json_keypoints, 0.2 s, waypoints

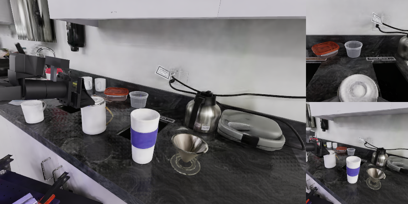R 364 -13 138, 98 -5 -17, -5 -100 0, 72. Camera 20 -492 348, 83 45 -34, 50 -86 8
{"arm": {"points": [246.3, -6.7, 158.6, 366.6, 33.5, 137.7, 362.2, -58.5, 138.0]}}

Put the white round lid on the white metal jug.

{"arm": {"points": [246.4, -6.7, 158.8, 366.7, 34.4, 137.8, 362.1, -59.4, 138.1]}}
